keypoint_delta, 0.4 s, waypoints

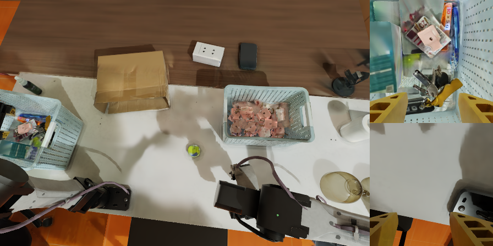R 146 620 -37, 1 100 -1, 98 -1 19, 49. L -576 561 194, -18 97 16, 18 -12 98, 46. Camera 719, -4 95 32, 100 4 0

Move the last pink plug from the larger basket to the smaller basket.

R500500500495500499504500501 L491506524448494488500499480
